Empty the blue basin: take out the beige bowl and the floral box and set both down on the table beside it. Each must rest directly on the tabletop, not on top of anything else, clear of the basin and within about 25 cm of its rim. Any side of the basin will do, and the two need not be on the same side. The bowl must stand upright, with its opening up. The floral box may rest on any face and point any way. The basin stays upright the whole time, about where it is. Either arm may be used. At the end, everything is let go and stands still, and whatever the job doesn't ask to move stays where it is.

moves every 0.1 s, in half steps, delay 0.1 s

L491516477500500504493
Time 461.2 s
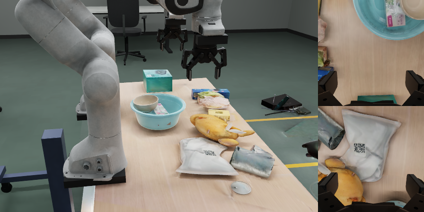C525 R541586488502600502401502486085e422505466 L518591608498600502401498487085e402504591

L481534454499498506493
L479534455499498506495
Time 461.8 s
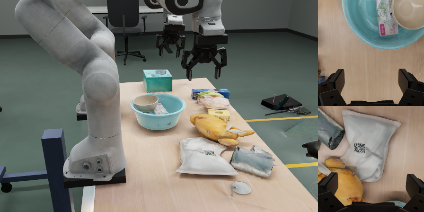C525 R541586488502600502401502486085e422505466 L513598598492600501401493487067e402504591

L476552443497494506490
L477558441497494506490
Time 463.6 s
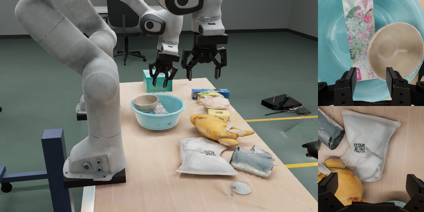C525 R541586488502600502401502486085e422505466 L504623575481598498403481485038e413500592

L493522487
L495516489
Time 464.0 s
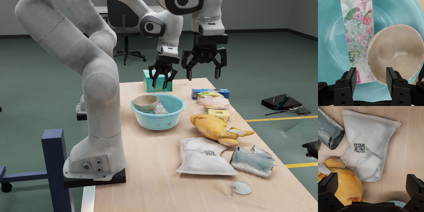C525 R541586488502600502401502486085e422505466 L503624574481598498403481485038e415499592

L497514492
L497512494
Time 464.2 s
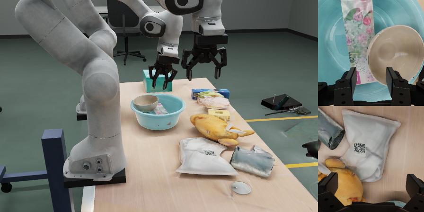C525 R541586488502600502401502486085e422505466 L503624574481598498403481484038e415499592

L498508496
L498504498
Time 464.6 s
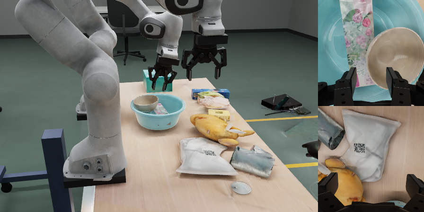C525 R541586488502600502401502486085e422505466 L503626573480598497403480483038e416499592

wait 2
L502514500
L502532498502500498500
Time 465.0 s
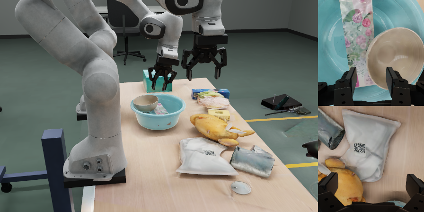C525 R541586488502600502401502486085e422505466 L503626573481598497403481483038e417499592

L500556498
L496574496504500500500
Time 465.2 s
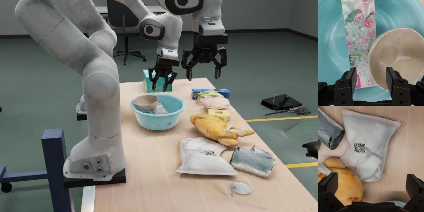C525 R541586488502600502401502486085e422505466 L503628573482598498403482483038e418499592

L490580497
L488580497
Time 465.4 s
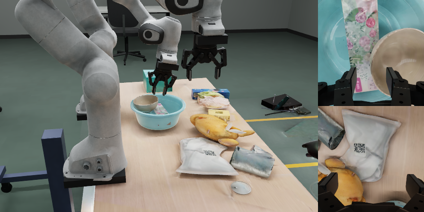C525 R541586488502600502401502486085e422505466 L503634573483599499403483483038e423498591

L490564497
L492550497
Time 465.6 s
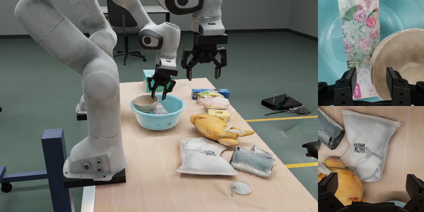C525 R541586488502600502401502486085e422505466 L502639573483598499403483483038e427497591

L496530496
L500516496
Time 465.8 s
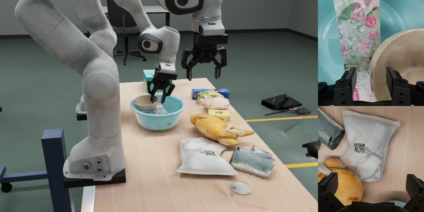C525 R541586488502600502401502486085e422505466 L501643573482598499403482483038e433496590

L502506496498500500462
L502502498498500500462
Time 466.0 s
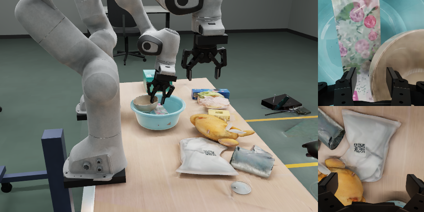C525 R541586488502600502401502486085e422505466 L501644573482598499403482483036e434496590

L502500498500500500465
L502500498500500500474
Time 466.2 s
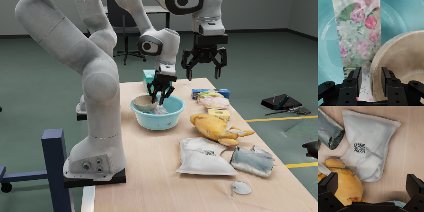C525 R541586488502600502401502486085e422505466 L501644573482598499403482482021e434496590

L502500500500500500484
L502500500500500500492
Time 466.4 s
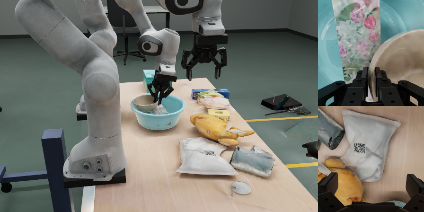C525 R541586488502600502401502486085e422505466 L501644573482598499403482482007e434496590

L502500500500500500493
L502500500500500500493
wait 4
L502488500
L502478500
L500452500498500504493
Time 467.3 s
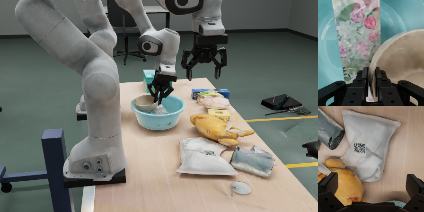C525 R541586488502600502401502486085e422505466 L501644573482598499403482482007e434496590

L500426500497500510493
L498408502494500513493
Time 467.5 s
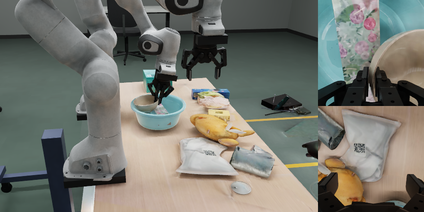C525 R541586488502600502401502486085e422505466 L502642572481598499403481482007e433496591

L498398504494502517493
L495422507494502513493
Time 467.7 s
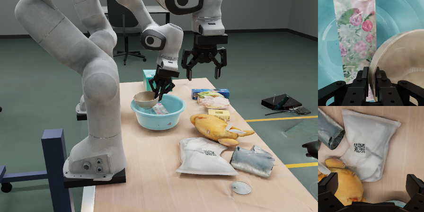C525 R541586488502600502401502486085e422505466 L502636572477597497404477482007e429497591

L493448511497504510493
L490472513497504506493
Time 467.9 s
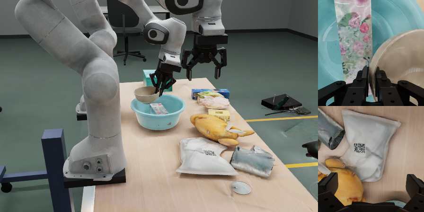C525 R541586488502600502401502486085e422505466 L503630571474597495405474481007e425497592

L488484515500504504493
L488488515500504504493
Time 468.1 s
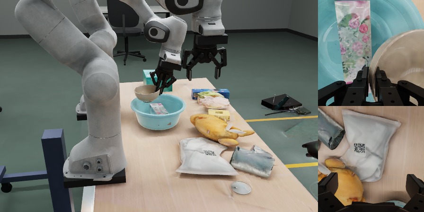C525 R541586488502600502401502486085e422505466 L503630571474596495405474481007e425497592

L488488515500504504493
L492488513
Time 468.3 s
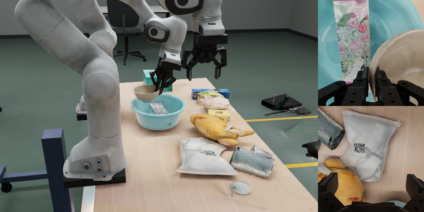C525 R541586488502600502401502486085e422505466 L502630571473596495406473482007e425497592

L497490512
L499492508
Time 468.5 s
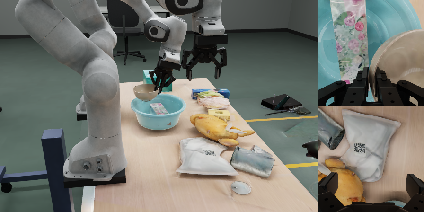C525 R541586488502600502401502486085e422505466 L501629572472596495406472483007e424497592

L499496506
hold
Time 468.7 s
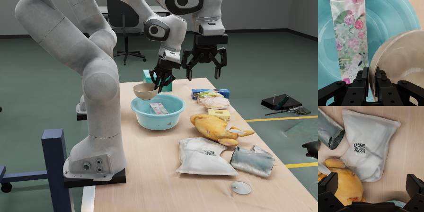C525 R541586488502600502401502486085e422505466 L501628572472596495406472483007e423498592

hold
hold
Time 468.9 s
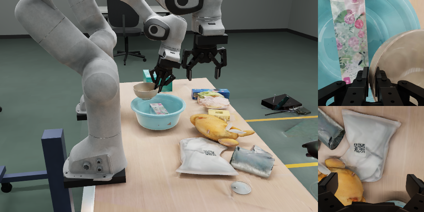C525 R541586488502600502401502486085e422505466 L501628573473596495405472483007e423498592

L500504500
L500504500
L500504500
L500504500
L500504500
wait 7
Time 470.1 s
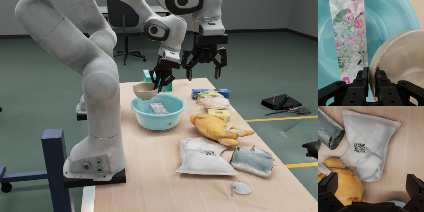C525 R541586488502600502401502486085e422505466 L501628573472596496406472483007e423498592

hold
L506488521
L507474543
L510468570
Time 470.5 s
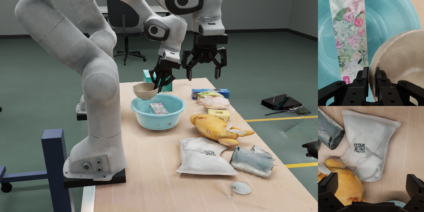C525 R541586488502600502401502486085e422505466 L501628574472596496406472483007e423498592

L508462586
L504460587
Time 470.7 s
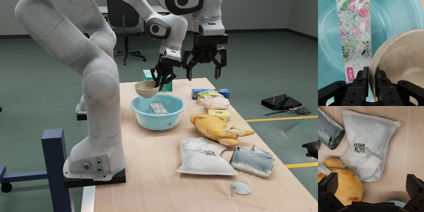C525 R541586488502600502401502486085e422505466 L503626581472596496406472482007e422498592

L502466589
L502474587
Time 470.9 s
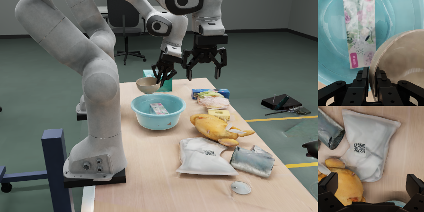C525 R541586488502600502401502486085e422505466 L504625587473596496406472482007e421498592

L502480587
L502484587
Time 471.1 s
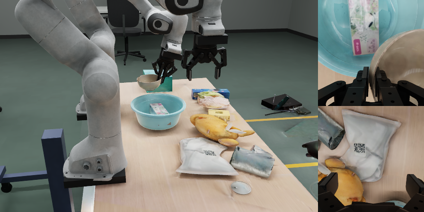C525 R541586488502600502401502486085e422505466 L504624594473596496406473482007e420498592

L502486589
L504488587
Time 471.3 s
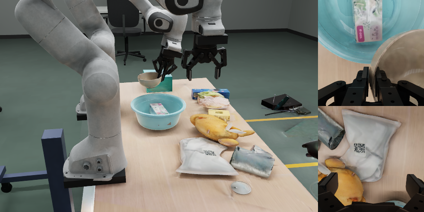C525 R541586488502600502401502486085e422505466 L505623603474596496405474481007e421498592

L506494587
L508498587498504504493
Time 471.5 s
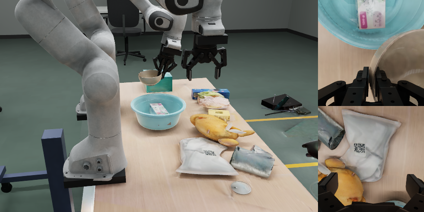C525 R541586488502600502401502486085e422505466 L505623608474597496405474481007e421498593

L508502586498504504493
L511522582
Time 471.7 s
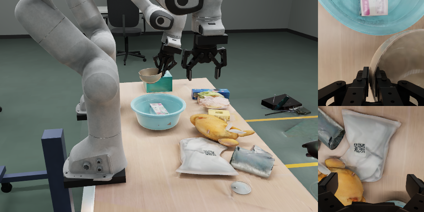C525 R541586488502600502401502486085e422505466 L505623615474596496405473482007e423497593

L513540576
L514552570
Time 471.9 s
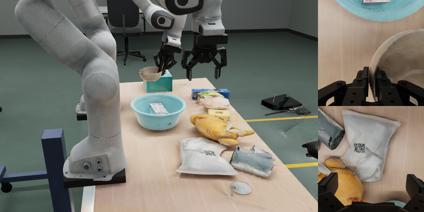C525 R541586488502600502401502486085e422505466 L505624623473596496405473482007e428497595

L514572550
L512584536
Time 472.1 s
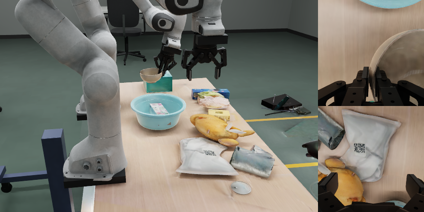C525 R541586488502600502401502486085e422505466 L505628627473596496405473482007e432496596

L512590521
L511596513
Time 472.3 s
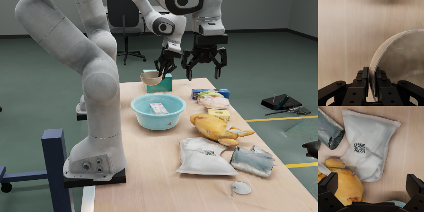C525 R541586488502600502401502486085e422505466 L506634630473596496405473482007e438496599

L507592507
L506582503
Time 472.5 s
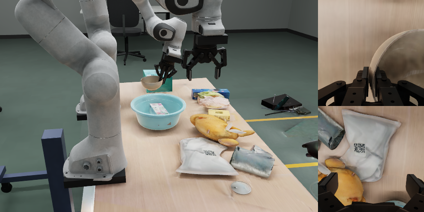C525 R541586488502600502401502486085e422505466 L506642631473596496406472482007e447497602

L506568503
L506546503
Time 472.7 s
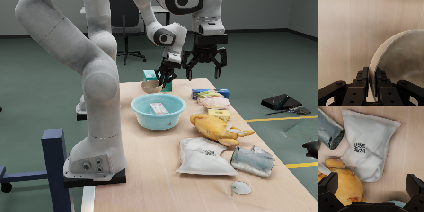C525 R541586488502600502401502486085e422505466 L506647631472596496406472482007e451498603

L508536503
L510528503
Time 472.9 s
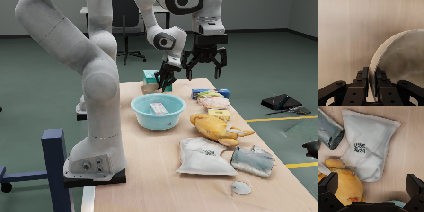C525 R541586488502600502401502486085e422505466 L506651631472596496406471483007e456499605

L510526503
L510524503
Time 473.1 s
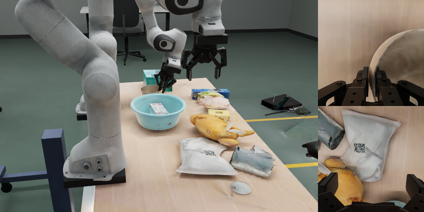C525 R541586488502600502401502486085e422505466 L506653631472596496406471483007e458499605

L508522503
L508522503
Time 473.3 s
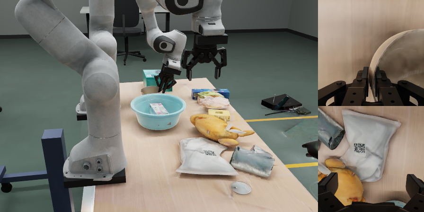C525 R541586488502600502401502486085e422505466 L506655631472596496406471483007e460500606

L508522503
L508520503
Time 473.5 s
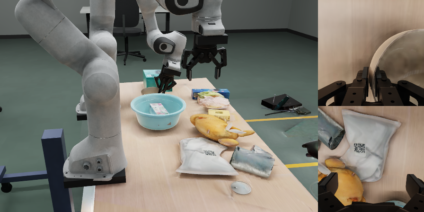C525 R541586488502600502401502486085e422505466 L506656631472596496406471483007e462501607

L510514503
L510508503
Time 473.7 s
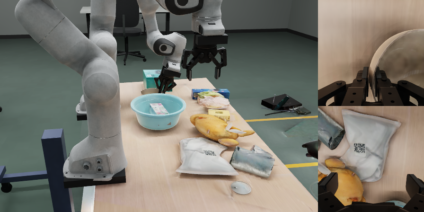C525 R541586488502600502401502486085e422505466 L506657631472596496406471483007e463501607

L510502503
L510500503
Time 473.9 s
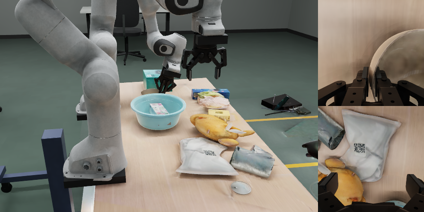C525 R541586488502600502401502486085e422505466 L506658631472596496406471483007e464501607

L508500503
L506500501
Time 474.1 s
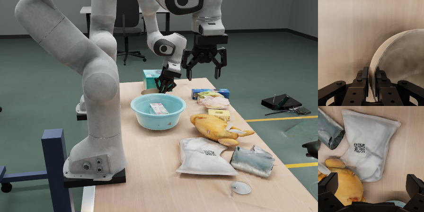C525 R541586488502600502401502486085e422505466 L506658631472596496406472483007e464501607

L504500500
hold
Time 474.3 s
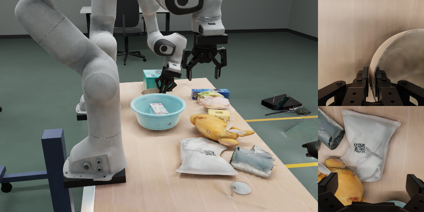C525 R541586488502600502401502486085e422505466 L507658631472596496406472483007e464501607

hold
hold
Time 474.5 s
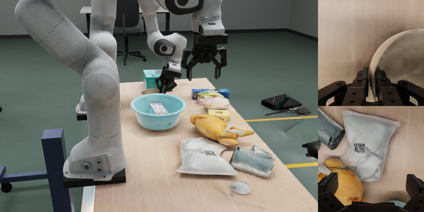C525 R541586488502600502401502486085e422505466 L507658631472596496405472484007e464501607

hold
L500502498500500500525
L500502498500500500525
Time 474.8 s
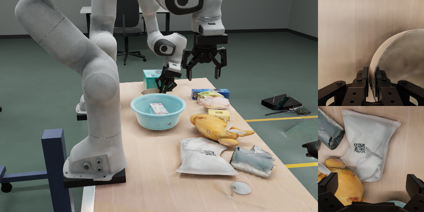C525 R541586488502600502401502486085e422505466 L507658631472596496405472484007e464501607

L500502498500500500524
L500500498498500500515
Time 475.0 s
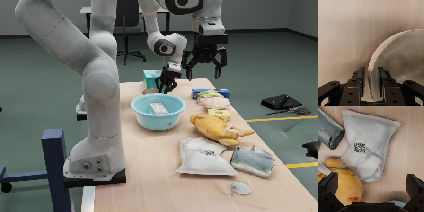C525 R541586488502600502401502486085e422505466 L507658631473596496405472484026e464501608

L500500498498500500506
hold
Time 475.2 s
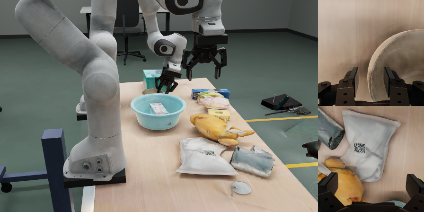C525 R541586488502600502401502486085e422505466 L507658631473596496405472484032e464501608

hold
hold
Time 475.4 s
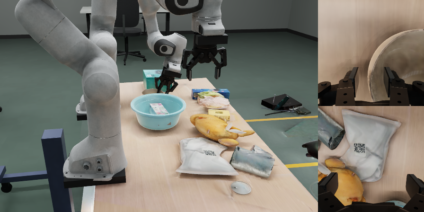C525 R541586488502600502401502486085e422505466 L507658631473596496405472484032e464501608

hold
hold
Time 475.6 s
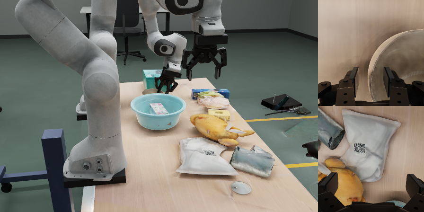C525 R541586488502600502401502486085e422505466 L507658631473596496405472484032e464501608

hold
hold
